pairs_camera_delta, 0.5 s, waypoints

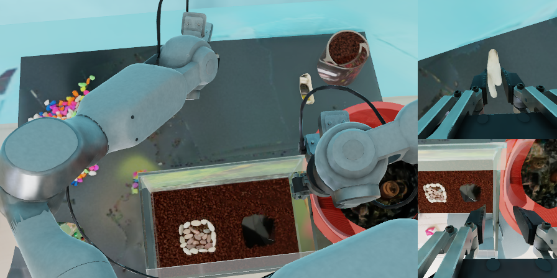R 182 98 1122, 1 28 96, 99 -11 3, 40. L -20 -166 1358, 5 -11 99, 99 15 -3, 19. Camera 1338, 0 -24 -97

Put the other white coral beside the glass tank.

R: position x=+0 y=+0 z=+0 grip=+1 | L: position x=-145 y=+118 z=-49 rotation rx=+0.2 ry=+0.7 rz=+1.7 grip=-19
